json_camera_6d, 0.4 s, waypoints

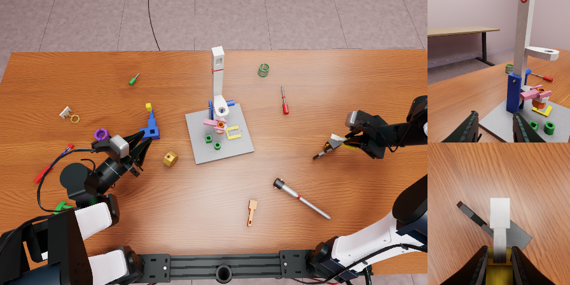R 398 -8 734, -46 8 88, 40 -87 29, 18. L -181 -12 656, 64 -71 30, 77 59 -24, 27. Camera 795, 1 -37 -93
{"right": {"position": [0.398, -0.008, 0.734], "rotation": [-0.792, -0.488, -0.368, 0.400, -0.869, 0.291], "gripper": 0.018}, "left": {"position": [-0.181, -0.012, 0.656], "rotation": [0.003, -0.384, -0.923, 0.766, 0.594, -0.245], "gripper": 0.027}}

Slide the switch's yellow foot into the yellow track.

{"right": {"position": [0.243, -0.078, 0.778], "rotation": [-0.843, -0.194, -0.501, 0.005, -0.935, 0.353], "gripper": 0.000}, "left": {"position": [-0.181, -0.012, 0.657], "rotation": [0.003, -0.384, -0.923, 0.766, 0.594, -0.245], "gripper": 0.026}}
